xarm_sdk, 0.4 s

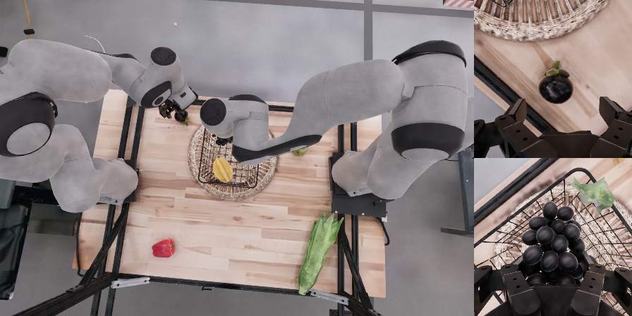R 149 6 170, 14 -14 -98, -70 -71 0, 56. L 269 217 113, -9 8 -99, -68 72 12, 85. Camera -143 2 1130, 20 -1 -98, -4 -100 0
right.set_servo_cartesian([149.4, 6.1, 169.8, 179.9, -11.2, -44.7])
right.set_gripper_position(563)
left.set_servo_cartesian([268.7, 216.9, 112.5, 173.2, -0.4, -136.8])
left.set_gripper_position(849)

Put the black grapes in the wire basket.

right.set_servo_cartesian([150.0, 12.9, 103.3, 179.9, -11.6, -45.2])
right.set_gripper_position(173)
left.set_servo_cartesian([270.6, 219.1, 63.5, 173.8, 0.4, -137.0])
left.set_gripper_position(850)
